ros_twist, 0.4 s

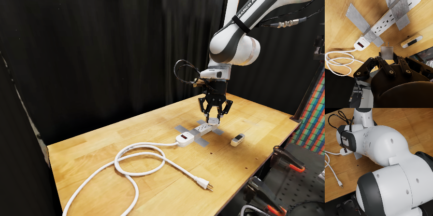R 451 2 110, -20 23 -95, -66 -75 -4, 43. Camera 146 543 460, 68 -58 -45, -64 -77 3

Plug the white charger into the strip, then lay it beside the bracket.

twist: {linear: {x: -0.045, y: 0.021, z: -0.041}, angular: {x: -0.28, y: -0.44, z: 0.49}}
gripper: {position: 0.003}
